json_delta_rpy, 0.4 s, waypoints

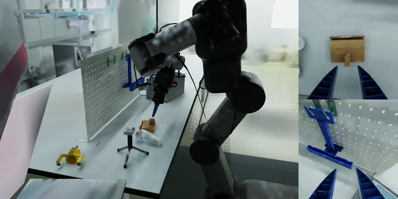R 361 -297 281, 75 34 -57, 42 -91 0, 38. L 260 60 85, 25 3 -97, 15 -99 1, 39. Camera -49 1175 575, 27 -90 -34, -96 -29 0

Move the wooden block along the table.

{"right": {"position": {"x": 0.0, "y": -0.1, "z": 0.0}, "grip": 0.38}, "left": {"position": {"x": 10.9, "y": 3.0, "z": -43.5}, "rotation": {"roll": 0.0, "pitch": 0.1, "yaw": -0.1}, "grip": 0.39}}
